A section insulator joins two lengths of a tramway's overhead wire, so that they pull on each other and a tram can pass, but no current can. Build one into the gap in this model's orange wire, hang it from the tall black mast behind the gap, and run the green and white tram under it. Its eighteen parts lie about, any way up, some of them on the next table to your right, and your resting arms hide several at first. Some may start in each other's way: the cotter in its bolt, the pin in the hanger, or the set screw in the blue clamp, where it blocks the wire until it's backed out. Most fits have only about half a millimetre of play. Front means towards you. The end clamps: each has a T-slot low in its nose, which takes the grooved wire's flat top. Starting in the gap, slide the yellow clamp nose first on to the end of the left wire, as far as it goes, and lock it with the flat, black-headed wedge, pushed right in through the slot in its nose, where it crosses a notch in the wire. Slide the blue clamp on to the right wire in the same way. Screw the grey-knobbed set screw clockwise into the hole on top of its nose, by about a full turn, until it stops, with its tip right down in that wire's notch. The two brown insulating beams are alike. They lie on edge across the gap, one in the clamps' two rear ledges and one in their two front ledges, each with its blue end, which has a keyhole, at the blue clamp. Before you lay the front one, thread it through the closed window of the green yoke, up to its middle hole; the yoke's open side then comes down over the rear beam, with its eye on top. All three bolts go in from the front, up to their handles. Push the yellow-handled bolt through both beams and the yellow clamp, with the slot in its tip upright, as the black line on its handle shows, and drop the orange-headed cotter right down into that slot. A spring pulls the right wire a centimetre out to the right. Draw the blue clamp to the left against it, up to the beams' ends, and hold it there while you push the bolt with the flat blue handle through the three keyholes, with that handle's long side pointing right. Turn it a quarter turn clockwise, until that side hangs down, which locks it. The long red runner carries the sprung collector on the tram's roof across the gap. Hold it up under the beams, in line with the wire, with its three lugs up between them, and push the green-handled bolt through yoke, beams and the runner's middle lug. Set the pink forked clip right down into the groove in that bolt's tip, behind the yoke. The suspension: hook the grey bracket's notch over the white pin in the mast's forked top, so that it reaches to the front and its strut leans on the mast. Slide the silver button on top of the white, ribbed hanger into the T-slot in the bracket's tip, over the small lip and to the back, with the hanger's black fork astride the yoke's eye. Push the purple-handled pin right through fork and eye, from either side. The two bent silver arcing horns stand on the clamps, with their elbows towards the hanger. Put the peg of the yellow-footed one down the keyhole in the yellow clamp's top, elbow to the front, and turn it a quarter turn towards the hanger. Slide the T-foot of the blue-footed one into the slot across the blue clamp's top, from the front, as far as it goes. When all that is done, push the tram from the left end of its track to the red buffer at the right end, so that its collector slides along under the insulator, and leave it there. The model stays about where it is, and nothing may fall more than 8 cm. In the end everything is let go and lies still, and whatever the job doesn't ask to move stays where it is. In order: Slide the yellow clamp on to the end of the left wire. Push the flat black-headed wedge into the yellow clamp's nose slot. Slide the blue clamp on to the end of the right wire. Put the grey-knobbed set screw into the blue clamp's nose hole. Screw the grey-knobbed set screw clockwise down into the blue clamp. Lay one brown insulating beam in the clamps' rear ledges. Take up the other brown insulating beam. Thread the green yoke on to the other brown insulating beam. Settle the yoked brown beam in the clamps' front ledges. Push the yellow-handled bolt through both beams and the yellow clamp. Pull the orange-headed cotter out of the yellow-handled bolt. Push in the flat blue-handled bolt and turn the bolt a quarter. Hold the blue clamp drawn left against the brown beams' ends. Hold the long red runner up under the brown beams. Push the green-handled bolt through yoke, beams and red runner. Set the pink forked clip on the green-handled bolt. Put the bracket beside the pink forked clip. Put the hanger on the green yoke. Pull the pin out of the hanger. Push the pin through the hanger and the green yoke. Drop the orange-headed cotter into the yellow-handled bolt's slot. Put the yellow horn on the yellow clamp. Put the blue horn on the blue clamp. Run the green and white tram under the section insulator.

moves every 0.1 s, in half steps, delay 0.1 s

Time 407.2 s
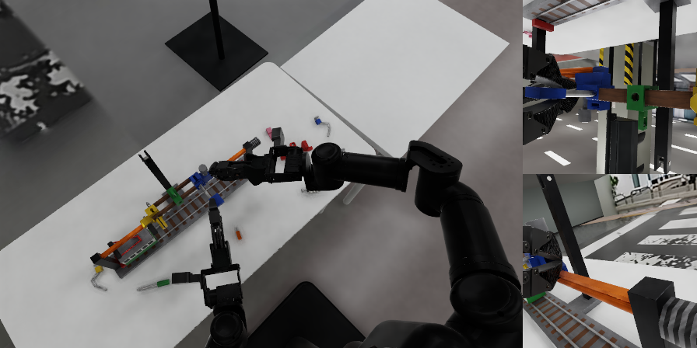C567 R455725343407536509532591472000e590669309 L459724321482499598502400499012e456694179

R495498493 L494500506
R495498493 L495500504
R495498493
R495498493
R495498493
R495498493
R495498493
R495498493
R495498493
R495498493
R495498493
R495498493
R495498493
R495498493
R495498493 L499500502
R495498493 L495500504
R495498493 L493500508
